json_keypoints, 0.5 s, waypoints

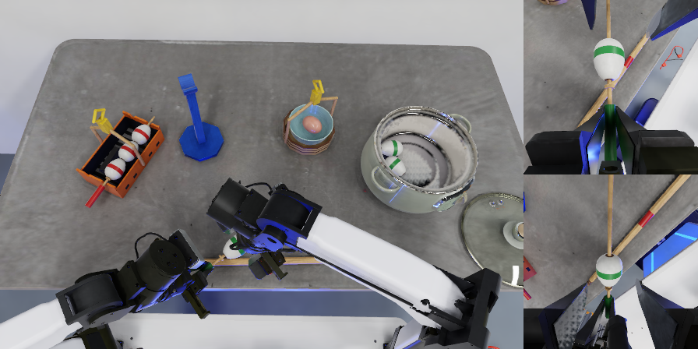R 184 25 186, 13 23 -97, -76 -61 -24, 57. L 151 96 132, 37 -50 -78, -80 -60 0, 12. Camera -6 -1 852, 45 -1 -89, 1 -100 2
{"right": {"points": [168.9, -2.7, 301.7, 213.5, 48.1, 195.3, 154.9, 1.0, 176.5]}, "left": {"points": [106.3, 155.4, 226.5, 138.0, 86.0, 132.4, 163.9, 105.6, 132.3]}}

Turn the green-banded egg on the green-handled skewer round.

{"right": {"points": [178.1, 8.6, 253.9, 225.4, 58.9, 148.3, 166.3, 12.2, 128.3]}, "left": {"points": [106.3, 155.2, 226.5, 142.9, 89.6, 132.5, 158.8, 101.6, 132.4]}}
